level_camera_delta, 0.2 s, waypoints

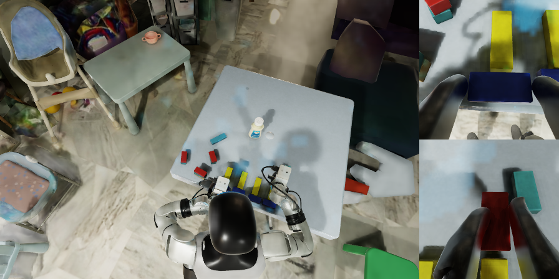R 307 975 343, 28 64 71, 93 -1 -36, 26. L 54 975 291, 24 70 67, 93 2 -36, 55. Camera 1019, 0 88 47, 100 0 0

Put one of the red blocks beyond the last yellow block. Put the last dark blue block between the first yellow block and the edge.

R500500500500500500474 L502501497499501499460
